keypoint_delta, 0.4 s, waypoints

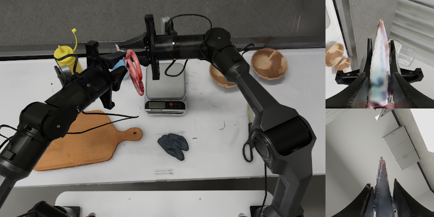R -103 537 381, -100 10 1, 8 87 -49, 22. L -101 512 335, 50 36 78, -8 -89 46, 27. Camera 863, -1 92 39, 100 1 0

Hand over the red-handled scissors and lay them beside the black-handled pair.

R500500500501520489497481510 L500500500498471515502529485
